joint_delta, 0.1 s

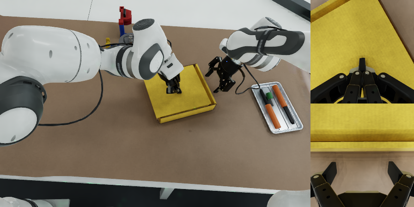R joints -25 24 34 -117 16 133 -112, 557 -246 23, -14 40 -91, 95 32 0, 87. L joints -28 27 -18 -105 -21 142 76, 485 -96 66, -8 -42 -91, -98 19 0, 0. Camera -9 7 837, 49 -1 -87, 4 -100 4

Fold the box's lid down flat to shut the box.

R500498500499500498500501 L502486500493500492498500
